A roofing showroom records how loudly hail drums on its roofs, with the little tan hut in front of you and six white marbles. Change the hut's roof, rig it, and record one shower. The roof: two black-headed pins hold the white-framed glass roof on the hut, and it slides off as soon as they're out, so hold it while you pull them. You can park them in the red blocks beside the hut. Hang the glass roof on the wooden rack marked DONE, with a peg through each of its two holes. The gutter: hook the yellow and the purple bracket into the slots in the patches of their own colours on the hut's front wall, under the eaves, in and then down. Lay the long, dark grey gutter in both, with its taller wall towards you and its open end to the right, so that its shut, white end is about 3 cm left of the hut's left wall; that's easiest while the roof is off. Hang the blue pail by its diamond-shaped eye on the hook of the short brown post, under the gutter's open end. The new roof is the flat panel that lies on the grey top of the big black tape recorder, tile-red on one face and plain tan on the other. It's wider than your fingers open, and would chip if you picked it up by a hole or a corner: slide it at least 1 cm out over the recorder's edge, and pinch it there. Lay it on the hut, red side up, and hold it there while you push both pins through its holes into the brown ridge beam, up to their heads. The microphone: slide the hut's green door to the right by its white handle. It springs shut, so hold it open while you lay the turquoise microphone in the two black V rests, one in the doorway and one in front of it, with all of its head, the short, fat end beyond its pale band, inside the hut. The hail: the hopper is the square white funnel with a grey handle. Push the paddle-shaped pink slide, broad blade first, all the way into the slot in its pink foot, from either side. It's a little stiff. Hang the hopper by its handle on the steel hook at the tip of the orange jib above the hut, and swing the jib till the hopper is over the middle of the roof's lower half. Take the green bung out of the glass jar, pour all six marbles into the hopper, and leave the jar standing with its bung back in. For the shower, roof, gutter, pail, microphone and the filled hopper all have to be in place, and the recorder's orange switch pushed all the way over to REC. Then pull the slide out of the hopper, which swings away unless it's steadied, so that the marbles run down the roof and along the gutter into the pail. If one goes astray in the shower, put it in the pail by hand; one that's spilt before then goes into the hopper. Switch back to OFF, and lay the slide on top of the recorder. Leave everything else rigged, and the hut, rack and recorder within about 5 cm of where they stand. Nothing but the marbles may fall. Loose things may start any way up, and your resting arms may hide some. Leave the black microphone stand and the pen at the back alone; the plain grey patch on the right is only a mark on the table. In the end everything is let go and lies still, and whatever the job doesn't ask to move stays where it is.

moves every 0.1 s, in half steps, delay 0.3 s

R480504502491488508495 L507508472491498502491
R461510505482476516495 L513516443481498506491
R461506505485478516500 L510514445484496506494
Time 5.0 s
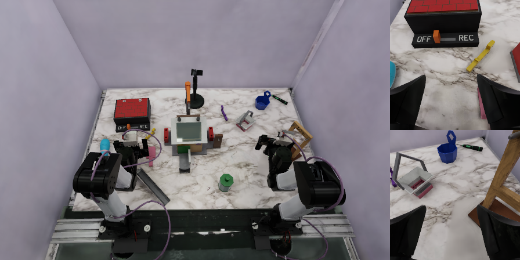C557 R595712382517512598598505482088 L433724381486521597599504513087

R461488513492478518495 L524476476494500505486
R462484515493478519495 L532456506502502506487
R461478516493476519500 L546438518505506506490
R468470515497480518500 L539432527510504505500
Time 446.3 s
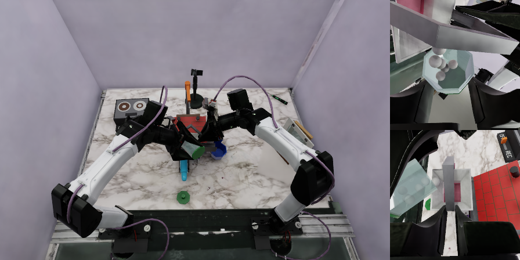C557 R508675359407536490497520598012 L507668340580560510548427549054

L509498489482506492490
L509502489485504495490
L509504492483504496490
L509506492485504498490
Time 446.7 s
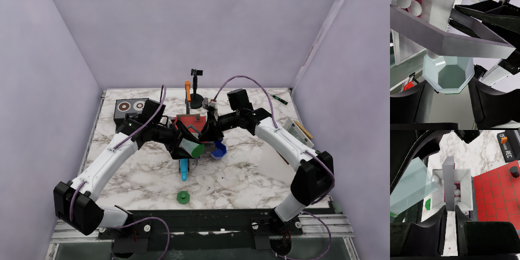C557 R508675359407536490497520598012 L507666340583556507544428553054

L508504491486504496490
L508504491486504496490
L509504492486504496490
L508502491486504496490
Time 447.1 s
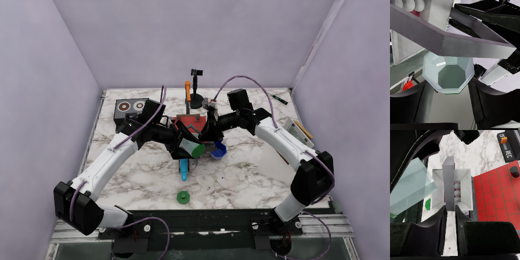C557 R508675359407536490497520598012 L507666340583555506544428553054

L508502491486504496490
L508502491486504496490
L508502491486504496490
L508502491486504496490
L508502491486504496490
L508502491486504496490
L506504492487504498490
L506506495490504498490
L502504496493502501490
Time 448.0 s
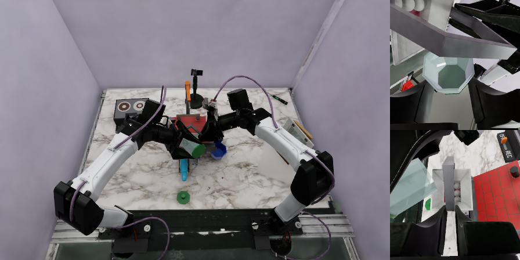C557 R508675359407536490497520598012 L507666340584555505544428554054

L502502496
L500502494
L500502497
hold
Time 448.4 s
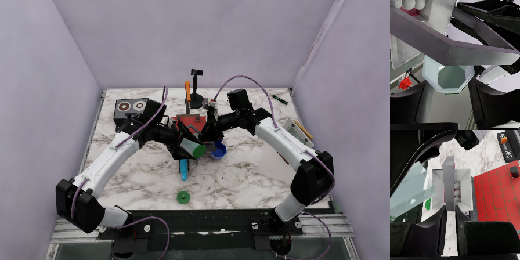C557 R508675359407536490497520598012 L508666340584554503543430556054

hold
L499502496
L499498499492502497490
L497494500488500492490
L496496501485500492490
L494496505485498492490
L494502505492498497490
L497506505499498501490
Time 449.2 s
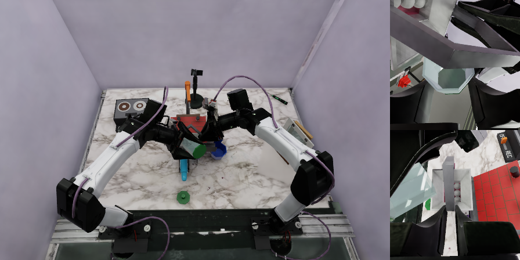C557 R508675359407536490497520598012 L508666340585553501542431558054

L497508503507498507490
L496508501513498512490
L496504498526498520490
L493500498537496526490
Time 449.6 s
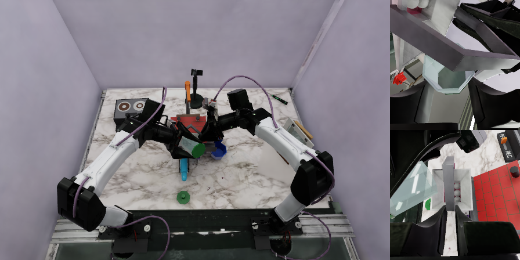C557 R508675359407536490497520598012 L507666340586551500541432561054

L495500497542496530490
L493500498545496530490
L493500501545496530490
L493500504548496530490
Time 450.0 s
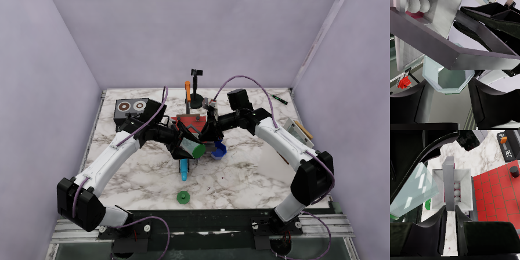C557 R508675359407536490497520598012 L507667340583556503545431557054

L491500505548494530490
L490498506548494530490
L491494505548492530490
L493492504548492530490
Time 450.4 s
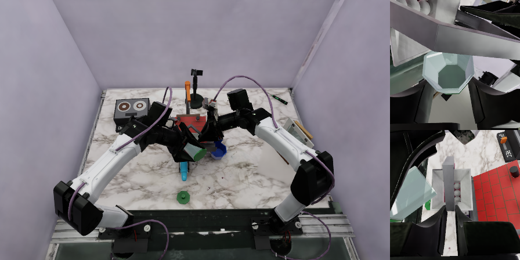C557 R508675359407536490497520598012 L508670338575565512554429545054

L496488504548492530490
L494484505549490529490
L494480508549490526490
L492478509549488526490
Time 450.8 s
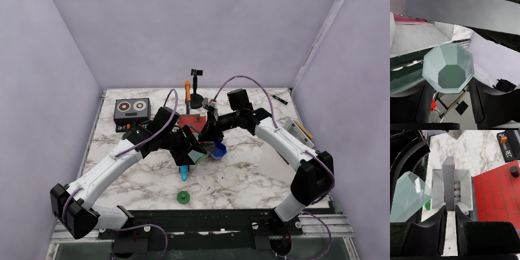C557 R508675359407536490497520598012 L510673336566572522564431534054

L495478512549488526490
L496476514548488524490
L492474521540488518490
L490472522533488513490
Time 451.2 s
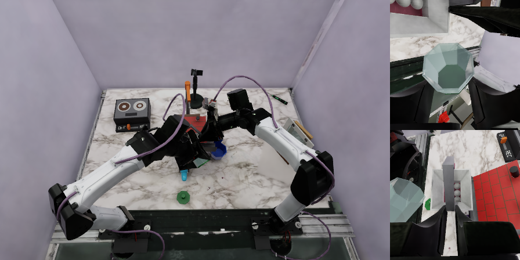C557 R508675359407536490497520598012 L512675333558575533572435522054

L489474521528490510490
L493474514525494507490
L498474507522496507490
L501474507522496507490
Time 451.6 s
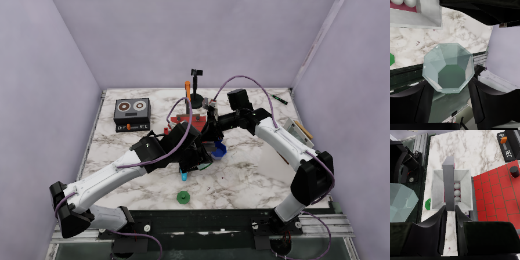C557 R508675359407536490497520598012 L514675331552575542577438515054

L496474511521496506490
L495474515520494504490
L492478521517494504490
L492476521515494502490
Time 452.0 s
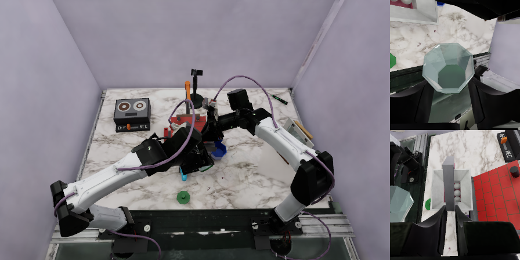C557 R508675359407536490497520598012 L515675329550574544579439511054

L492476521515494502490
L493476519515494502490
L493476519515494502490
L493478519515494502490
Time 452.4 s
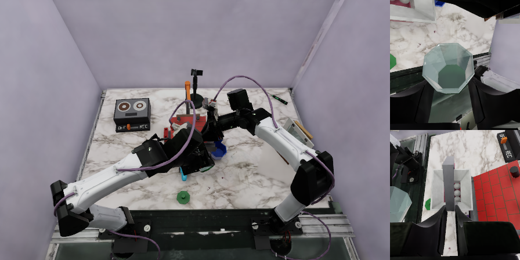C557 R508675359407536490497520598012 L515675329550574545579440511054

L493476519515494502490
L493476519515494502490
L492476518515494502490
L492476518514494501490
L492478518514496501490
L493478517514496501490
L493476517514496501490
L493476517514494501490
L493476517514494501490
L493476517514494501490
L492476518514494501490
L492476518514494501490
L493478517513496502490
L495480515511496501490
L493480514511496501490
L493482514511496501490
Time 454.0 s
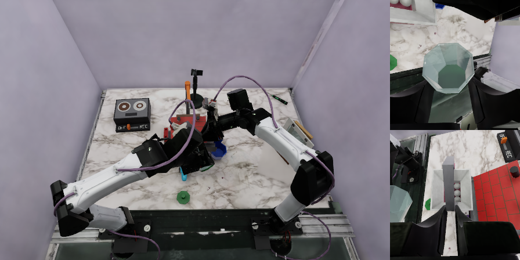C557 R508675359407536490497520598012 L515674330549573547579440510054

L493484514510496502490
L493482514510496502490
L502488514528500502490
L512494513544504501490
L521518503555510502490
L521534497558512505490
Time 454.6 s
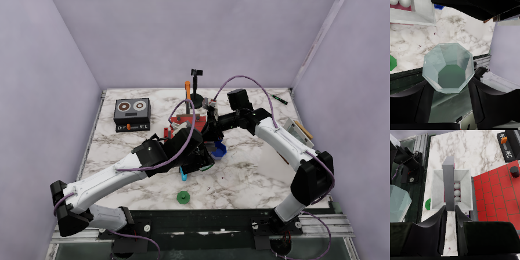C557 R508675359407536490497520598012 L515674330549573548579440510054

L524536500558512505490
L529528506556510504490
L534532515556510504490
L536536519553510506490
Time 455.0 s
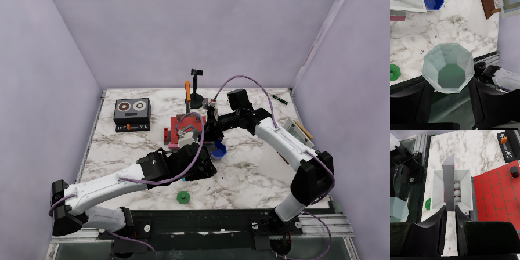C557 R508675359407536490497520598012 L518682325551567554582444492054

L528520526542506503490
L531520532544506504490
L533524532545508503490
L536538532551510506490
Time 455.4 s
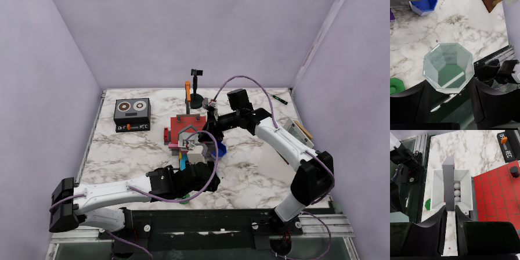C557 R508675359407536490497520598012 L522692322555559560583452472054

L539546532550512509490
R508472506506512492490 L542540538552512507490
R518446511512526484490 L544530541552512505490
R519428513517532480490 L544526541552512502490
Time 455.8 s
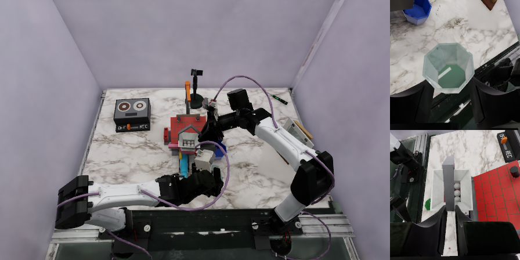C557 R508675359407536490497520598012 L526700324557552563582461458054

R520414514522536480490 L543526540552514502490
R514420522522532483490 L543528537552514502490
R509436532521530484490 L542526535552514502490
R503478546509522486490 L539530532545510500490
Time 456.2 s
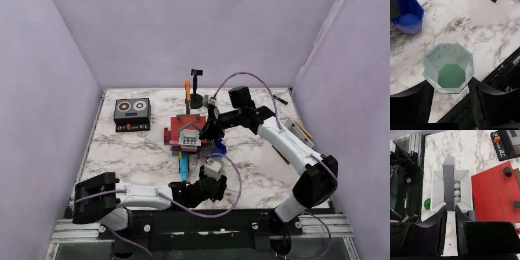C557 R508669359408540497504515599012 L532712327560545566579477443054

R497512551499514487490 L531530529537508497490
R496534546492510488490 L523514525529502493490
R497540542491510490490 L513508521519500491490
R504528531495510491490 L510504518513496491490
